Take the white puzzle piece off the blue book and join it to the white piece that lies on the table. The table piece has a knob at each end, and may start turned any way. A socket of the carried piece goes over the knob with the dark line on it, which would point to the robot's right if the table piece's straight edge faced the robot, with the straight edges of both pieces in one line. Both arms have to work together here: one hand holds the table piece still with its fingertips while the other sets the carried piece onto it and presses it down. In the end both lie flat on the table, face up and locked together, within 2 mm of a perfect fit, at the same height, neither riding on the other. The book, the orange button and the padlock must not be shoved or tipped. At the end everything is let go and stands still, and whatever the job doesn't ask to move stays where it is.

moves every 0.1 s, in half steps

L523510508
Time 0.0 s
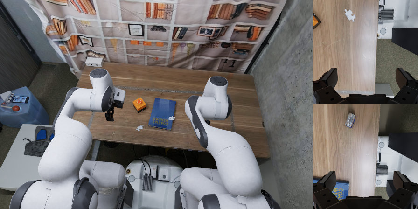C558 R567733367502600497495497400085e559647251 L444732376500600500492500400085e436646258

L544520516
L588538534
L625558548
L654576558498502500460
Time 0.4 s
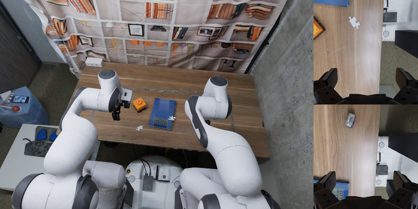C558 R567733367502600497495497400085e559647251 L451734379500600502492502400085e436645261

L669586564496502498460
L673590570494502499461
L672592574494500499470
L672596574494500497479
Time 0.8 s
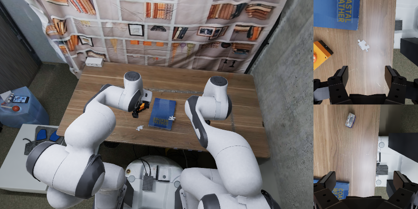C558 R567733367502600497495497400085e559647251 L478747387499600502489502401050e441640282

L672600574494500497488
L668608574
L664612575496502498500
L660620573
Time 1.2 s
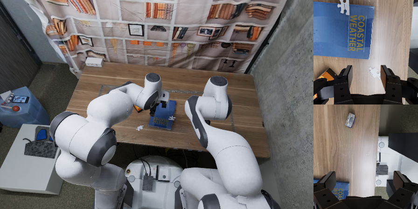C558 R567733367502600497495497400085e559647251 L501760396500600502487501401042e447641305

L660626571
L647632566496500500500
L636636561
L612632554
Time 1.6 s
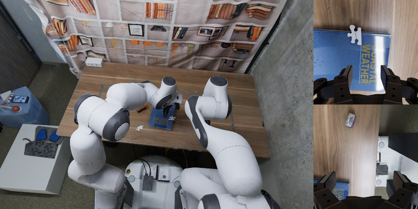C558 R567733367502600497495497400085e559647251 L519774402499600501486501401042e454648326

L589626548
L558610539
L539596532
L524570524
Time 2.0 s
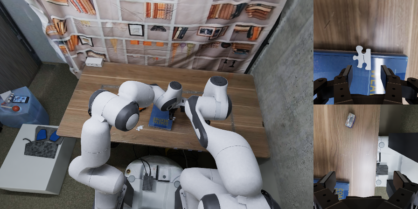C558 R567733367502600497495497400085e559647251 L529790406500600499486499401042e461659340

L516550519
L511528515
L509516513
L507510511
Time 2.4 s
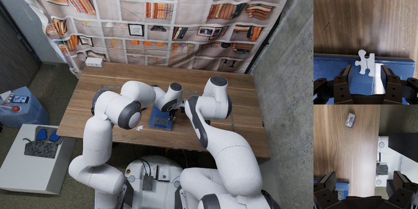C558 R567733367502600497495497400085e559647251 L530795407500600498486498401042e463662343

L507510509
L507512507
L507512505
L504512504
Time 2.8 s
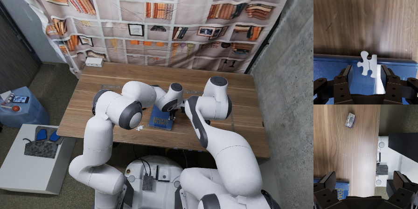C558 R567733367502600497495497400085e559647251 L531796408500600500487499401042e464662343

L502508502
hold
hold
hold
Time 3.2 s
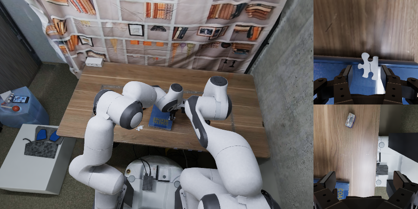C558 R567733367502600497495497400085e559647251 L531797408500600500487500401042e464663344

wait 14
L500502498
L504506498
L506510497500498500500
L508516497
L506516497
L506518499
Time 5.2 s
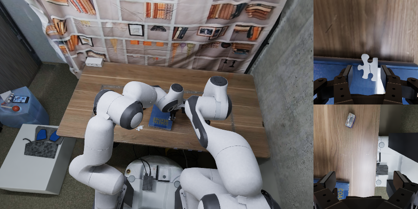C558 R567733367502600497495497400085e559647251 L532797408499600500488500401042e465663344

L504518500
L502518502
L502516502
L502516502
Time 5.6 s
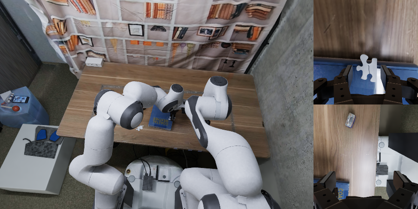C558 R567733367502600497495497400085e559647251 L531798408499600499488499401042e465663344

L502516502
L502514502
L502514500
L500510500
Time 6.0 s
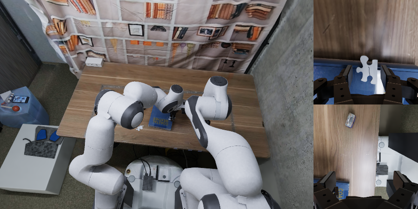C558 R567733367502600497495497400085e559647251 L532799408500600500488500401042e465664344

L500504500
hold
L500500500
hold
L500502500
L500504500
L500504500
L500506500
L500506500
L500506500
L500506500
L500506500
L500506500
L500506500
L500506500
L500506500
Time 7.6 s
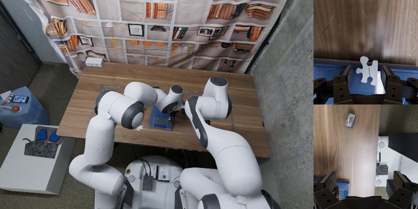C558 R567733367502600497495497400085e559647251 L532800408500600500488500401042e465664344

L500506500500500500489
L500506500500500500489
L500506500500500500493
L498504498
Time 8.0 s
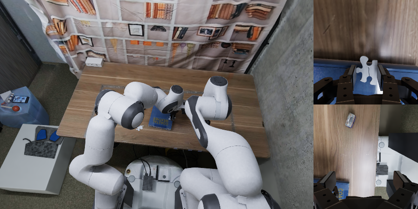C558 R567733367502600497495497400085e559647251 L532799408500600500488500401031e465664344

L498504498
L498504498
L498504498
L498504498
L498504498
L498504498
L498500498
L498496498
L498488498
L498482498
L498474498
L498468498
L498468498
L498468498
L498470496
L498472496
L497474494
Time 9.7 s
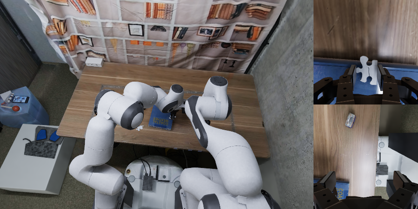C558 R567733367502600497495497400085e559647251 L532797409500600502488502401031e465663343

L495482490
L495490488
L495498488
L497502492
